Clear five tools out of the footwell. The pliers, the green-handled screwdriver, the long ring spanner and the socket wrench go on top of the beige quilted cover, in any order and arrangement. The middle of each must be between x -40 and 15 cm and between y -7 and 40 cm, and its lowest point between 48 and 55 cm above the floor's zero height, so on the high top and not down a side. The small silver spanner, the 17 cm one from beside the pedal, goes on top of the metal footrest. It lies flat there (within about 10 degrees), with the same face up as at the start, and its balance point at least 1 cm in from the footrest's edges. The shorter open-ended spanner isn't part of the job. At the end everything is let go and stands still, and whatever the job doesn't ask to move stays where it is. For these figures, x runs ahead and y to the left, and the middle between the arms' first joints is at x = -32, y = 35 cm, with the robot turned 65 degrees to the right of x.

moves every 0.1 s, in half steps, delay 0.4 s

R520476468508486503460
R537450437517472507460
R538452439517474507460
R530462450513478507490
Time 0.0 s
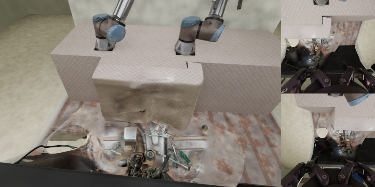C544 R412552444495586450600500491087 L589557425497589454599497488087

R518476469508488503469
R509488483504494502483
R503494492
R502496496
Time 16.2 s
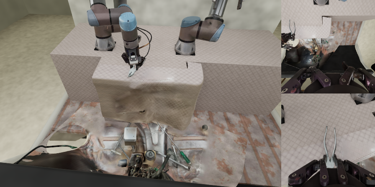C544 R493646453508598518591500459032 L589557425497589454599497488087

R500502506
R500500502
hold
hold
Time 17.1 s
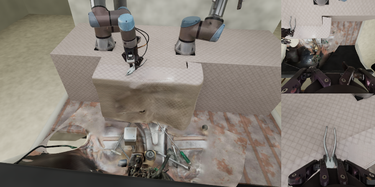C544 R491651461509598515587500450032 L589557425497589454599497488087

R492432424500498500513
R489412403
R483400385
R481396375500496500500
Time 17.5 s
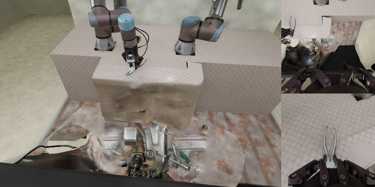C544 R491650460509598515587500450039 L589557425497589454599497488087

R483420403
R487446433
R491470463
R495486480
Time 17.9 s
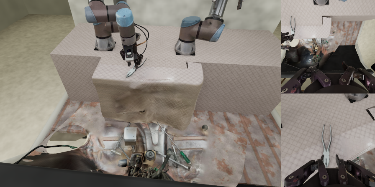C544 R490640450509598515587499451045 L589557425497589454599497488087

R497494490
R498498496
hold
hold
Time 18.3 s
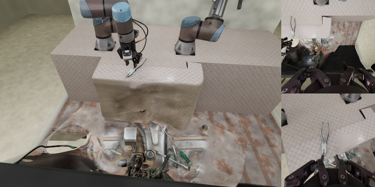C544 R489632440509598515588499452045 L589557425497589454599497488087

R500504504
R500504504
R500504504
hold
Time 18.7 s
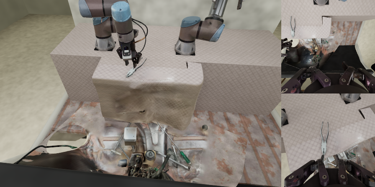C544 R488632439509598515588499452045 L589557425497589454599497488087

hold
hold
hold
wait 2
R499502492
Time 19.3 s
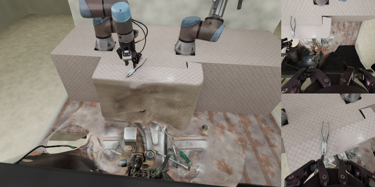C544 R488632439509598515588499452045 L589557425497589454599497488087

R498516472
R492538440
R485568403500498500500
R474602368
R464638338500496502500
R452678317
R459650355
R451680351500496500500
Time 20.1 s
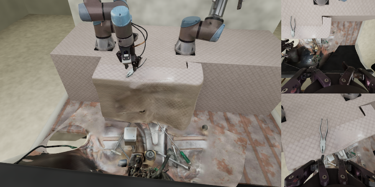C544 R488636433509598515588499452045 L589557425497589454599497488087

R441714352
R449678383
R439718382500496500500
R428752391
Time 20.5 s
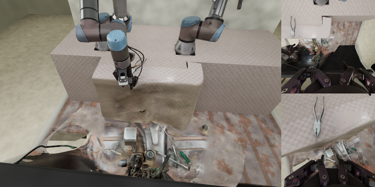C544 R483653414508598515588500453045 L589557425497589454599497488087

R442708416
R432742425500496500500
R425764439500494500500
R439714458
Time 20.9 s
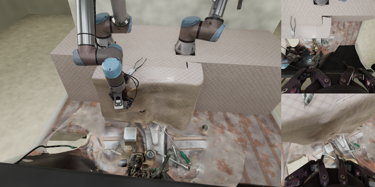C544 R477677398508598515589500455045 L589557425497589454599497488087

R436736471
R435742487
R434752501500496500500
R448698506
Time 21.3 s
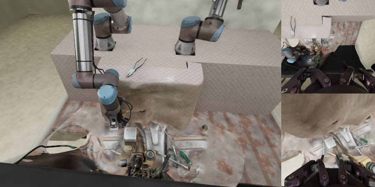C544 R469705388508598515590500456045 L589557425497589454599497489087

R453682516
R461652519
R469620518
R479584516
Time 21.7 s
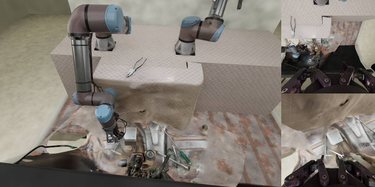C544 R462733385508599515591499457045 L589557425497589454599497489087

R487552511
R492528507
R496516504
R496508502
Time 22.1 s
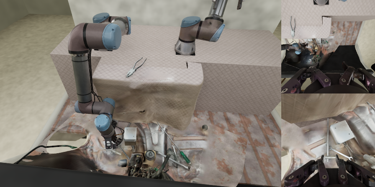C544 R457751387508599515591499458045 L589557425497589454599497489087

R498506502
hold
hold
hold
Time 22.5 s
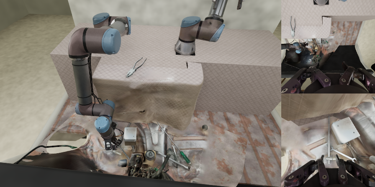C544 R456757388508599515591499458045 L589557425497589454599497489087

hold
hold
R500510500
R500522502
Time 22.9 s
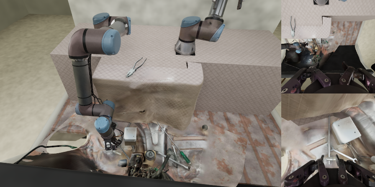C544 R456757388508598516591499458045 L589557425497589454599497489087

R502534502
R502542504
R502544504
R502538502
R502538502
R502536502
R502534502
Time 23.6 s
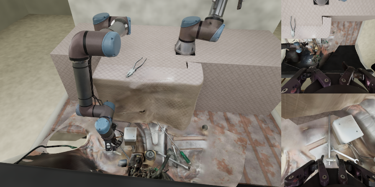C544 R456761388508598516591499458045 L589557425497589454599497489087

R502532502
R502530502
R502528502
R502524502
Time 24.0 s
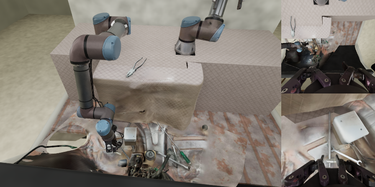C544 R456765389508598516591499458045 L589557425497589454599497489087

R502522502
R502520502
R502518502
R502516502
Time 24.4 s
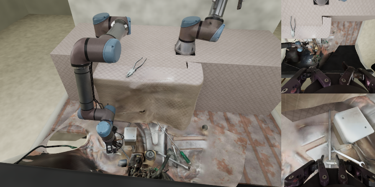C544 R456769389508598516591499458045 L589557425497589454599497489087

R502516502
R502514502
R502512502
R502512502
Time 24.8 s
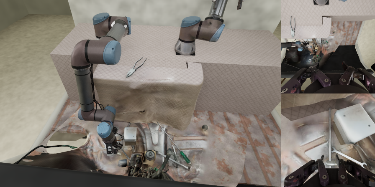C544 R456771389508598516591499458045 L589557425497589454599497489087

R502510502
R502510502
R502510502
R502510502
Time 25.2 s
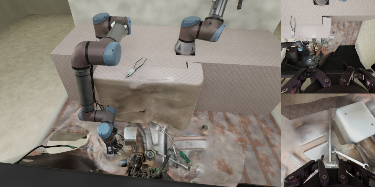C544 R456773389508598516591499458045 L589557425497589454599497489087

R502510500
R502508500
R502508500
R502508502
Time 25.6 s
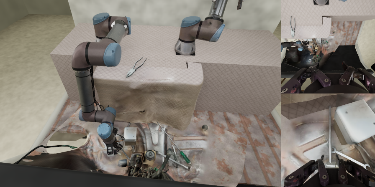C544 R456774389508598516591499458045 L589557425497589454599497489087

R502510502
R502508502
R502506500
R502504500
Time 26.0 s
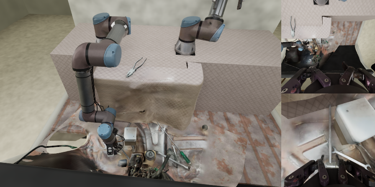C544 R456775389508599515591499458045 L589557425497589454599497489087

hold
hold
hold
R502500502500500500460
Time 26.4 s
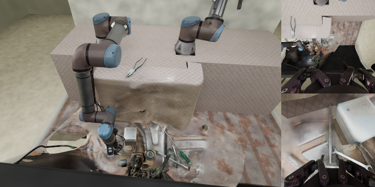C544 R456776389508598515591499458045 L589557425497589454599497489087

R502500502500500500460
R500500502500500500460
hold
R500500500500500500463
R500500500500500500477
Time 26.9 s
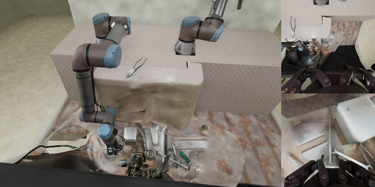C544 R456776389508599515591500458045 L589557425497589454599497489087

R500500500500500500487
R500500500500500500487
R500500500500500500487
hold
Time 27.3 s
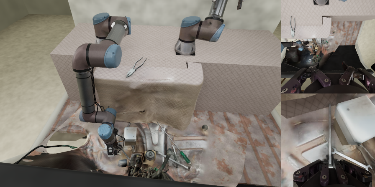C544 R456776389508599515591499458012 L589557425497589454599497489087

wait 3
R490494495
R481488489
R471482486498500502490
R462476481
R468478480
R457460455492496505490
R446444428486494507490
R440420396479490512490
R438402370473488516490
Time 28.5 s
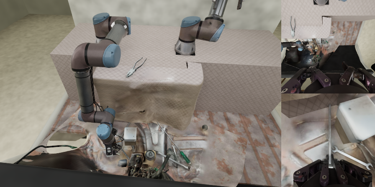C544 R454775389507599515591500458012 L589557425497589454599497489087

R452418391477490514490
R462400393479492516490
R470384394481492513490
R480358399487494513490
